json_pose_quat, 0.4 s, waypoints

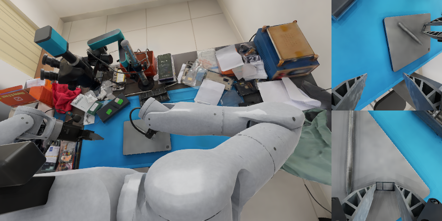R 254 -73 22, 15 18 -97, 77 -64 0, 29. L 209 182 97, -12 -52 -85, -20 -82 53, 59. Camera 41 -209 709, 39 12 -91, -10 -98 -17
{"right": {"position": [0.254, -0.073, 0.022], "rotation": [0.051, -0.900, -0.420, -0.109], "gripper": 0.029}, "left": {"position": [0.209, 0.182, 0.097], "rotation": [0.275, 0.954, -0.115, -0.032], "gripper": 0.059}}

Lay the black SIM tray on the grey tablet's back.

{"right": {"position": [0.253, -0.076, 0.035], "rotation": [0.051, -0.899, -0.420, -0.113], "gripper": 0.044}, "left": {"position": [0.210, 0.182, 0.097], "rotation": [0.275, 0.954, -0.114, -0.032], "gripper": 0.060}}
